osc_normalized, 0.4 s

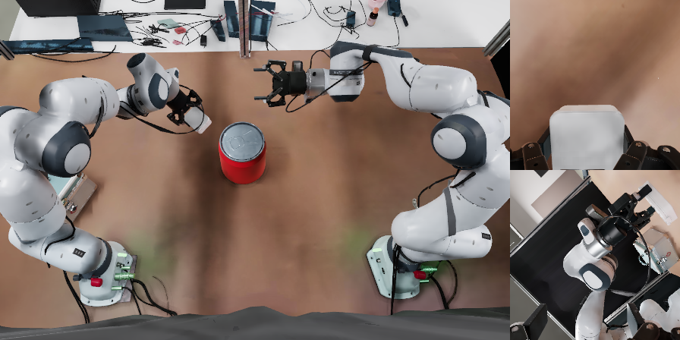R 505 -20 372, -2 100 0, -64 -2 -76, 87. L 534 216 132, 0 -37 -93, 66 -70 28, 74. Camera -181 3 1245, 40 -2 -92, -2 -100 1

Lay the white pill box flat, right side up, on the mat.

[0.000, 0.000, 0.000, 0.000, 0.000, 0.000, -1.00, 0.008, 0.190, -0.468, 0.532, 0.006, 0.002, 0.23]
